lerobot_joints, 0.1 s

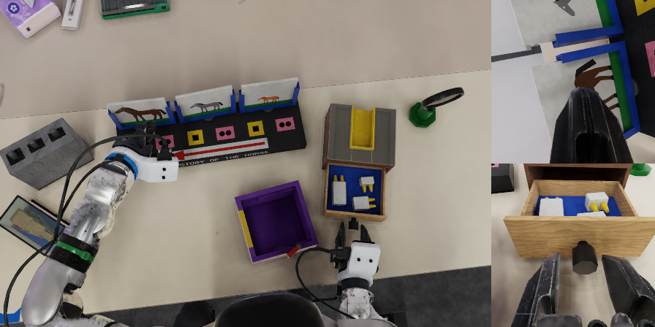R joints 28 -51 34 -31 29 -16 -52, 189 -200 28, 92 -19 -34, -21 -98 0, 33. L joints -43 64 -40 -2 20 4 -24, 401 154 118, 78 -37 -50, -45 22 -87, 0. Camera 70 17 958, 28 -3 -96, -11 -99 0
{"right_j1.pos": 28.5, "right_j2.pos": -51.2, "right_j3.pos": 34.4, "right_j4.pos": -31.1, "right_j5.pos": 28.9, "right_j6.pos": -16.0, "right_j7.pos": -51.8, "right_grip.pos": 41, "left_j1.pos": -43.1, "left_j2.pos": 64.0, "left_j3.pos": -39.7, "left_j4.pos": -2.2, "left_j5.pos": 20.3, "left_j6.pos": 4.4, "left_j7.pos": -24.1, "left_grip.pos": 0}

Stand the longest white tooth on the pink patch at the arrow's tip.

{"right_j1.pos": 29.8, "right_j2.pos": -53.2, "right_j3.pos": 33.8, "right_j4.pos": -34.5, "right_j5.pos": 29.6, "right_j6.pos": -14.8, "right_j7.pos": -53.3, "right_grip.pos": 42, "left_j1.pos": -43.1, "left_j2.pos": 64.0, "left_j3.pos": -39.7, "left_j4.pos": -2.2, "left_j5.pos": 20.3, "left_j6.pos": 4.4, "left_j7.pos": -24.1, "left_grip.pos": 0}
